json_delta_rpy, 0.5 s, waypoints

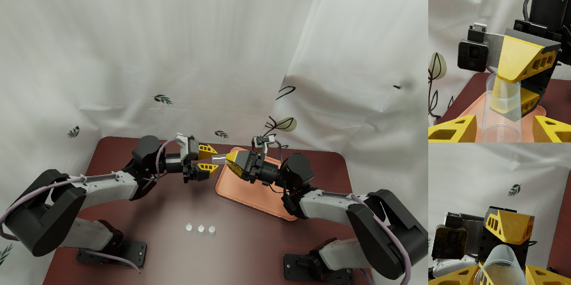R 234 -25 228, 26 96 7, 19 2 -98, 30. L 228 21 225, 16 -99 -2, -99 -16 2, 37. Camera -138 4 871, 55 3 -83, 8 -100 2

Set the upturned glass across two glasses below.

{"right": {"position": {"x": 0.0, "y": 0.0, "z": 0.2}, "rotation": {"roll": 0.0, "pitch": 0.0, "yaw": 0.1}, "grip": 0.31}, "left": {"position": {"x": 1.7, "y": 0.1, "z": 1.4}, "rotation": {"roll": -0.3, "pitch": -0.8, "yaw": 0.4}, "grip": 0.25}}
